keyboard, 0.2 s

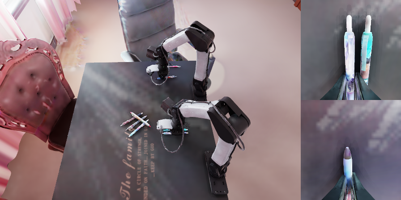R 78 935 835, 2 100 0, -15 0 99, 9. L 134 934 435, -1 100 -1, -2 1 100, 15. Camera 948, 0 82 57, 100 0 0

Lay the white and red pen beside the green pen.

R> r18 x6 L> a1 r7 w1
